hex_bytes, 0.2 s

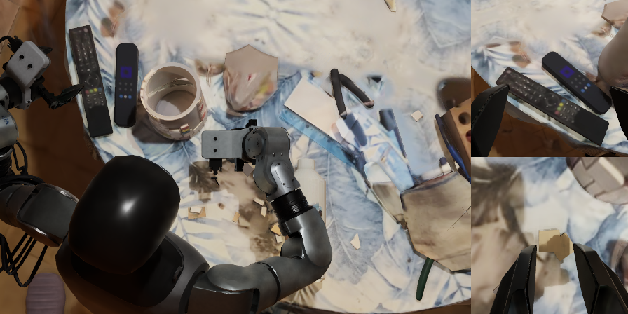R -12 1265 254, -42 90 15, 2 -16 99, 29. L -297 1128 361, 60 60 53, 67 -1 -74, 82. Camera 1291, 0 98 18, 100 0 0

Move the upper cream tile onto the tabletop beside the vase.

7FC7FE82280680D7FEA3F800800800800800800000
